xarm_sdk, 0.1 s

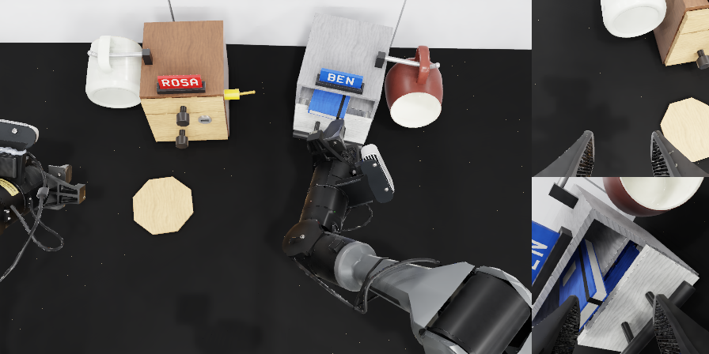R 420 -142 112, 90 -29 -31, -42 -46 -78, 47. L 337 272 194, 63 -8 -77, -15 -99 -2, 38. Camera 22 -14 884, 40 -1 -92, -2 -100 0
right.set_servo_cartesian([420.3, -142.3, 112.3, -111.9, -32.9, -95.7])
right.set_gripper_position(401)
left.set_servo_cartesian([336.8, 271.7, 194.4, -178.5, -39.3, -9.5])
left.set_gripper_position(322)

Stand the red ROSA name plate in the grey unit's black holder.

right.set_servo_cartesian([416.0, -117.7, 133.3, -111.0, -38.7, -92.3])
right.set_gripper_position(402)
left.set_servo_cartesian([296.3, 279.9, 187.2, -179.1, -39.6, -11.1])
left.set_gripper_position(327)
